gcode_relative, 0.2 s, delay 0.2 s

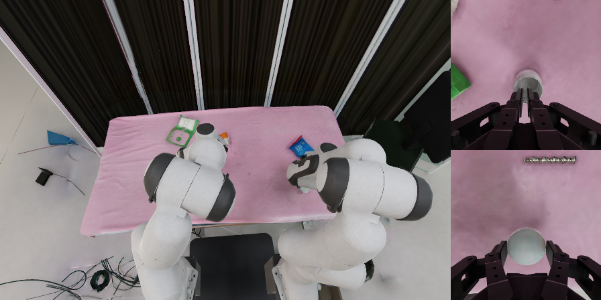R 362 -358 71, 0 0 -100, -1 -100 0, 51. L 471 102 77, 1 0 -100, -77 -63 -1, 7. Camera -115 37 1153, 54 -1 -84, -3 -100 -1

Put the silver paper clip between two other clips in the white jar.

T1 G91 G1 X0.0 Y0.0 Z0.0 A0.0 B0.0 C0.0 S10.9
T2 G91 G1 X-0.3 Y0.6 Z-1.4 A0.0 B0.1 C-0.1 S0.2
